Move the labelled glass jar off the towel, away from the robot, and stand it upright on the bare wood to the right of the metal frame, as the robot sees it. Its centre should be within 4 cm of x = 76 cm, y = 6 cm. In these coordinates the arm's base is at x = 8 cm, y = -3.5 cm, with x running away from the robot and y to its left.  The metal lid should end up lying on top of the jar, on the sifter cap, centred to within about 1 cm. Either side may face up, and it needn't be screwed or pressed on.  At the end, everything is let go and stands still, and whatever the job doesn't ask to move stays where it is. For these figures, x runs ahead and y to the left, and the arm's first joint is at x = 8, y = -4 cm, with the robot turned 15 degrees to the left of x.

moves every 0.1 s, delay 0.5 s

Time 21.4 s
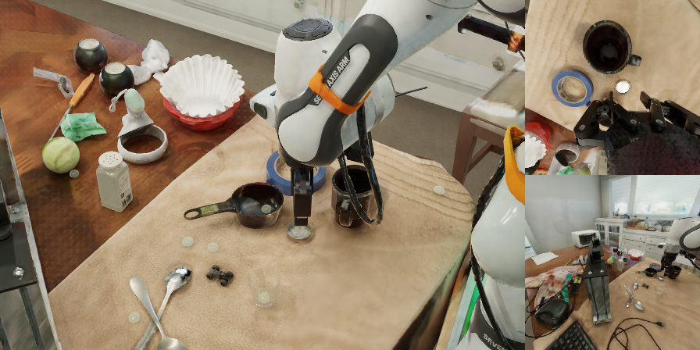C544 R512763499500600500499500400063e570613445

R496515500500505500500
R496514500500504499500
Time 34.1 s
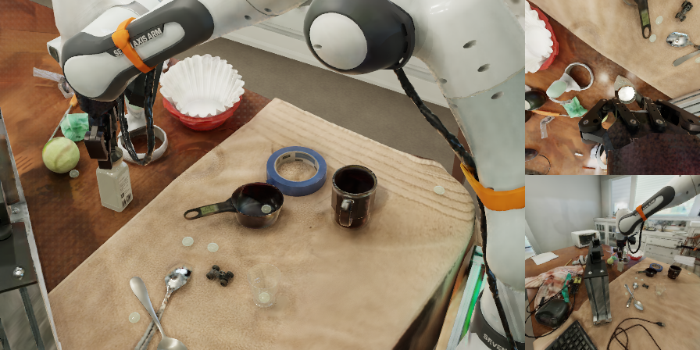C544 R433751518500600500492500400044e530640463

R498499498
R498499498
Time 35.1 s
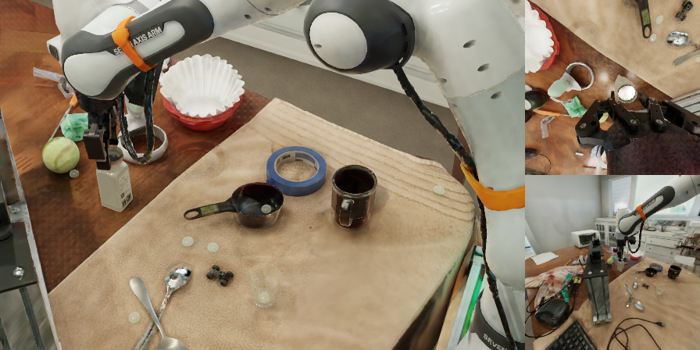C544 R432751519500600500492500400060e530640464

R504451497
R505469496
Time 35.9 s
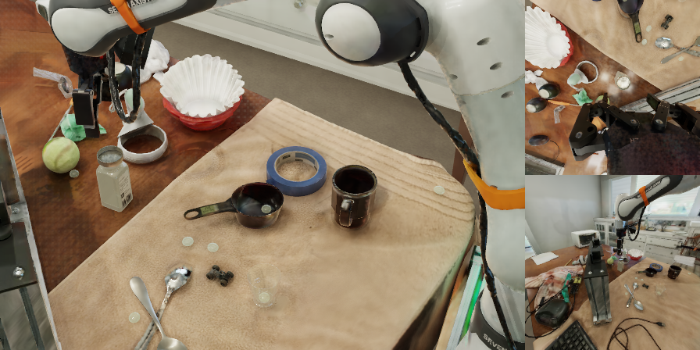C544 R431733519500600500492500400089e533636462

R503499497
R502498498
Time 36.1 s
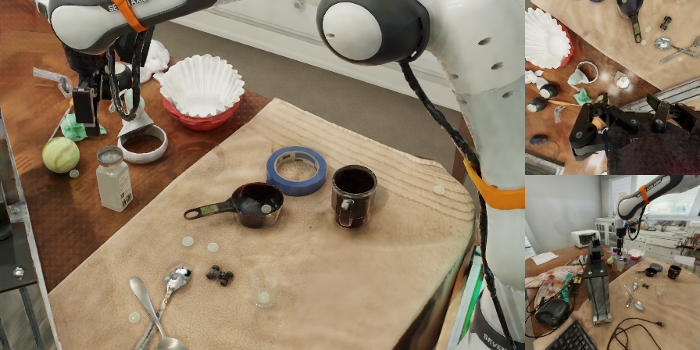C544 R432732519500600500492500400089e533636462

R501498498
hold
hold
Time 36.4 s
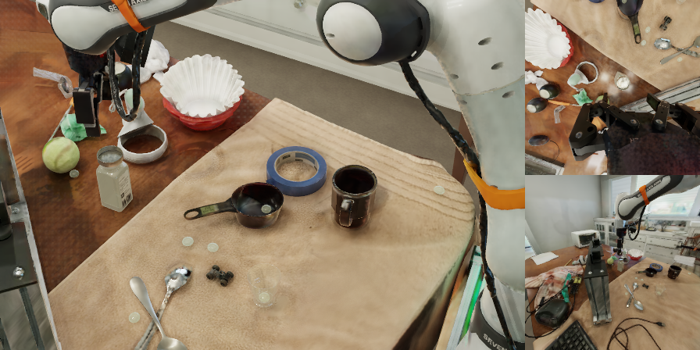C544 R432732519500600500492500400089e533636462

hold
R498501501
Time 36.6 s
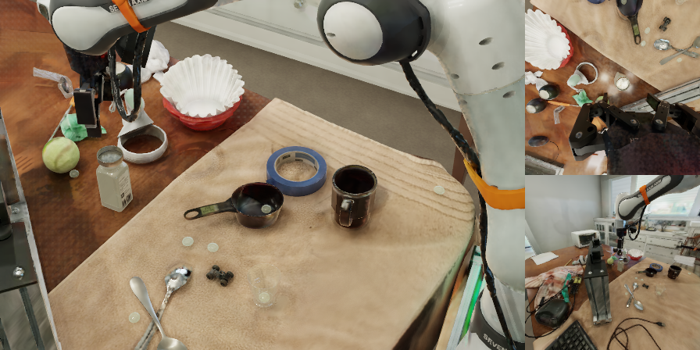C544 R432732519501600500492500400089e533636461

R498501501
R498501501
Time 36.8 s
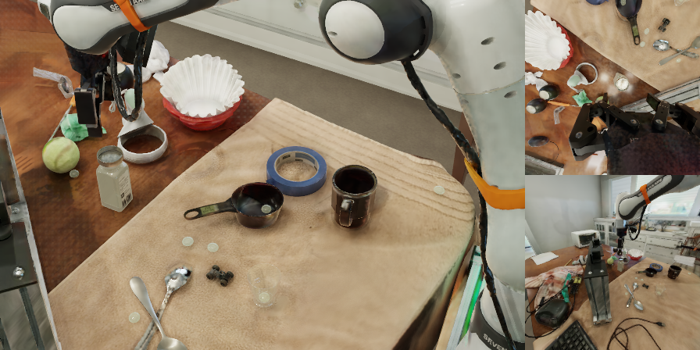C544 R433732518501600500492500400089e534635461

R498501501
R498501501
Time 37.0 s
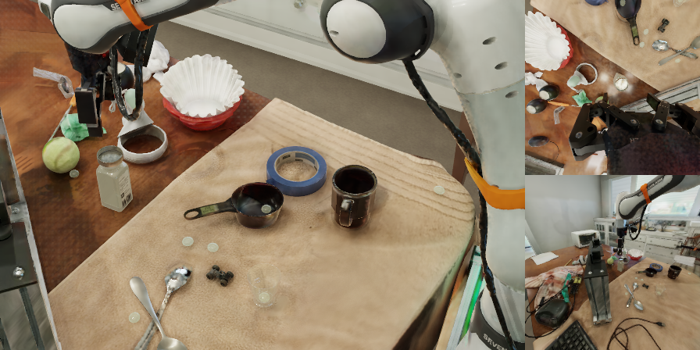C544 R433732518501600500492500400089e534635461

R499501501
hold
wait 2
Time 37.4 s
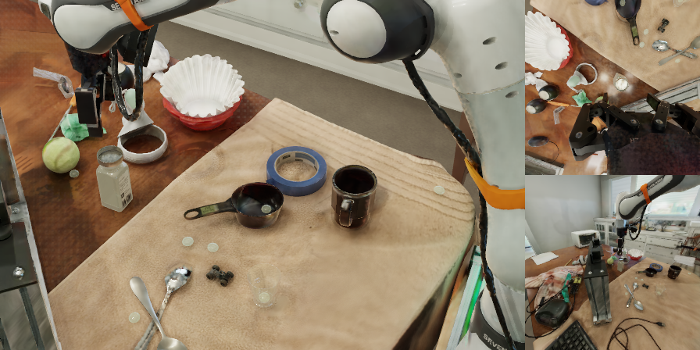C544 R433732518500600500492500400089e534635461

hold
hold
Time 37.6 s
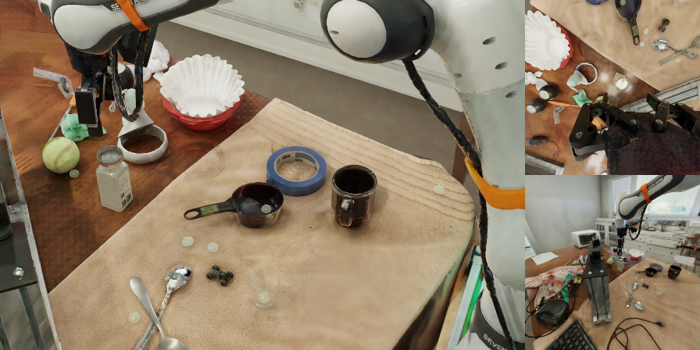C544 R433732518500600500492500400089e534635461

hold
hold
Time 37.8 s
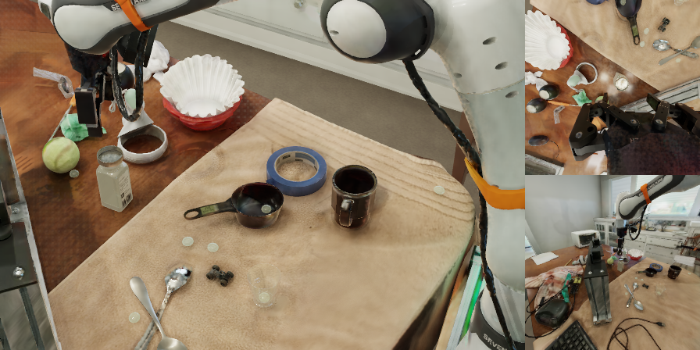C544 R433732518500600500492500400089e534635461

hold
hold
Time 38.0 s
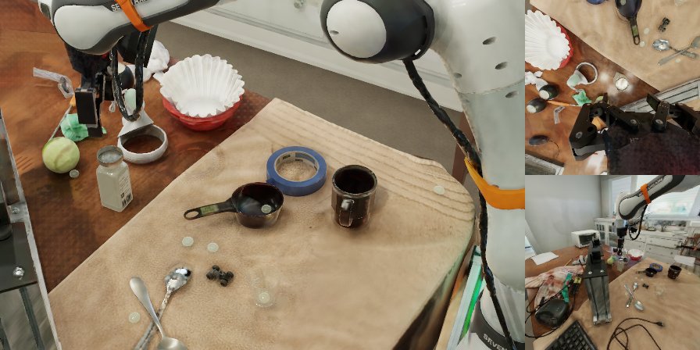C544 R433732518500600500492500400089e534635461

hold
hold
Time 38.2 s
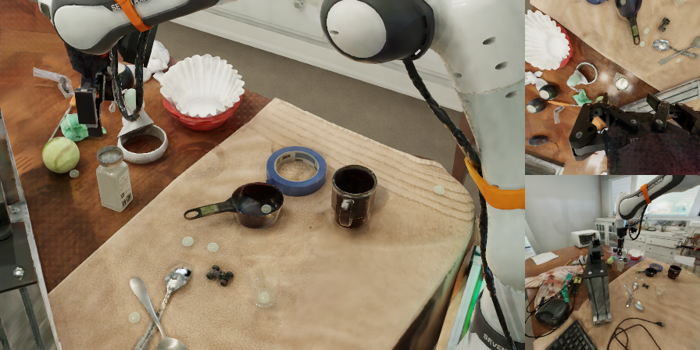C544 R433732518500600500492500400089e534635461

hold
hold
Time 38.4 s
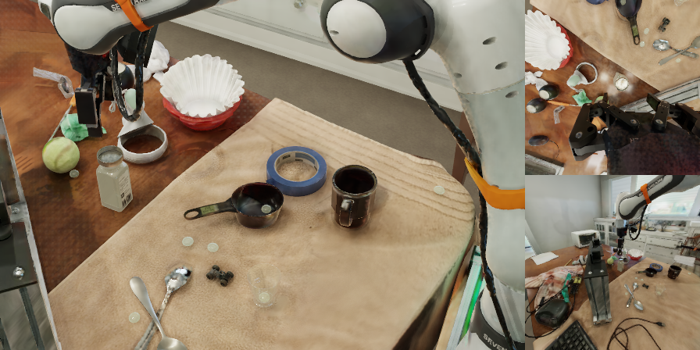C544 R433732518500600500492500400089e534635461

done
